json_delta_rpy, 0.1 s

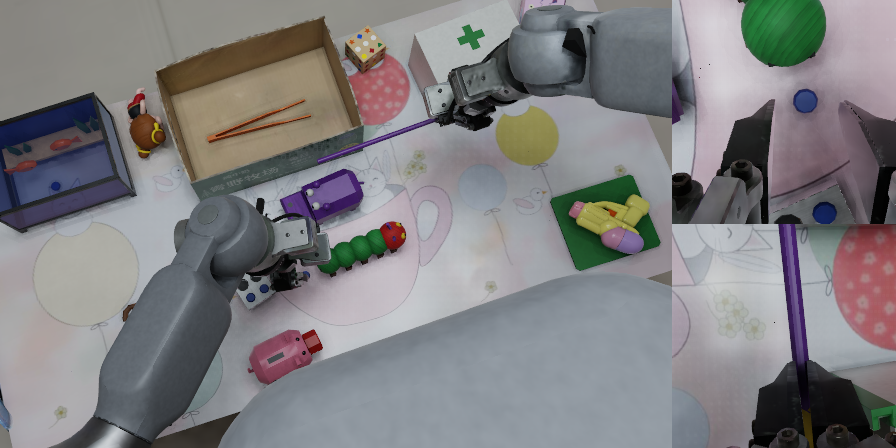R 446 -243 144, 17 27 -95, 98 5 19, 7. L 301 21 64, -5 -28 -96, -99 17 0, 30. Camera 99 33 1221, 21 -7 -97, -31 -95 0

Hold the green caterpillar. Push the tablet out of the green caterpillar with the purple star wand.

{"right": {"position": {"x": 7.6, "y": 6.4, "z": 1.8}, "rotation": {"roll": 0.1, "pitch": -1.0, "yaw": -0.3}, "grip": 0.00}, "left": {"position": {"x": -0.5, "y": -1.0, "z": 0.8}, "grip": 0.33}}
